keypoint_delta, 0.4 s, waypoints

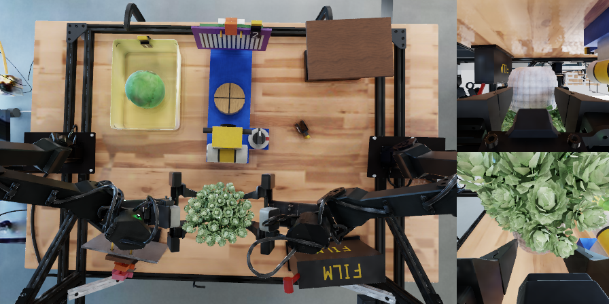R 16 611 -121, -92 39 2, 2 -1 100, 51. L -69 613 -119, 92 40 -2, 2 -1 100, 51. Camera 737, -2 100 3, 100 2 0

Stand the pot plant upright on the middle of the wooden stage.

R499472500498495505498496496 L501471500500497495501496504
